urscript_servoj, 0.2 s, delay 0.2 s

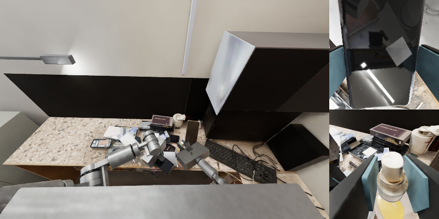R joints 90 -93 41 90 -38 -34 -140, 409 -115 145, 80 43 -41, 47 -88 0, 26. L joints -111 -115 153 -66 -10 91 58, 356 28 56, 2 -11 -99, -82 57 -8, 74. Torso joints 51. Base. Camera 72 1 774, 71 -2 -70, -2 -100 2
servoj([1.5662, -1.6240, 0.7172, 1.5736, -0.6639, -0.5855, -2.4423]) # right
rq_move(173) # right
servoj([-1.9362, -2.0068, 2.6779, -1.1485, -0.1706, 1.5825, 1.0164]) # left
rq_move(25) # left
set_torso([0.051])
set_base([0.000, 0.000, 0.0000])

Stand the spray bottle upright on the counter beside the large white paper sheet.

servoj([1.5918, -1.6533, 0.6740, 1.5311, -0.6616, -0.5911, -2.4459]) # right
rq_move(194) # right
servoj([-1.9371, -1.9206, 2.5915, -1.3486, -0.2008, 1.7174, 0.9593]) # left
rq_move(48) # left
set_base([0.000, 0.000, -0.0011])
